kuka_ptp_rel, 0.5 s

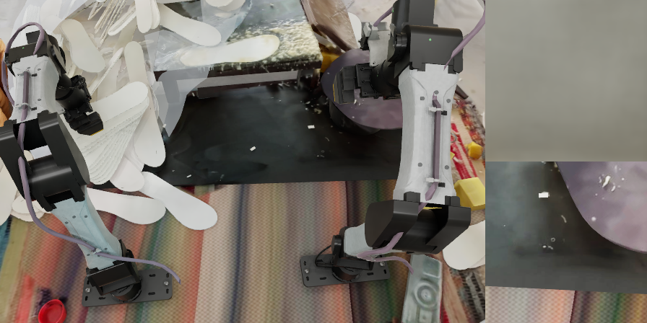R joints -12 77 98 -84 -5 -11, 276 -292 319, 47 0 -89, 1 -100 1, 94. L joints 15 109 99 -68 9 -98, 397 333 161, 23 -9 -97, 90 39 18, 74. Camera -202 -1 893, 50 -4 -86, -9 -100 -1

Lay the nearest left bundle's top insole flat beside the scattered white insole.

L: PTP_REL {A1 -8.79, A2 -1.46, A3 0.19, A4 -6.63, A5 -4.59, A6 10.37}
L: GRIP(69.6)
